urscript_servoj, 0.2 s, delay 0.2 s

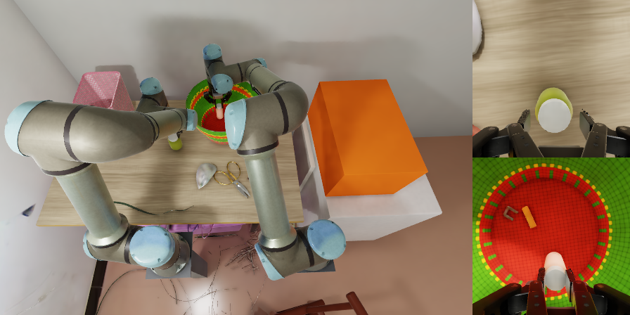R joints 106 -44 69 -116 -91 11, 694 73 126, -1 0 -100, -10 100 0, 27. L joints 80 -69 116 -137 -91 0, 534 298 115, 0 0 -100, 16 99 0, 65. Camera -130 3 1082, 48 -1 -88, -4 -100 -1
servoj([1.8504, -0.7602, 1.2123, -2.0229, -1.5816, 0.1889]) # right
rq_move(175) # right
servoj([1.3910, -1.2015, 2.0182, -2.3918, -1.5803, -0.0038]) # left
rq_move(66) # left

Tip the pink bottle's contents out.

servoj([1.8576, -0.8790, 1.1087, -1.8074, -1.5830, 0.2093]) # right
rq_move(255) # right
servoj([1.3700, -1.4781, 2.2095, -2.6673, -1.6694, 0.0474]) # left
rq_move(64) # left
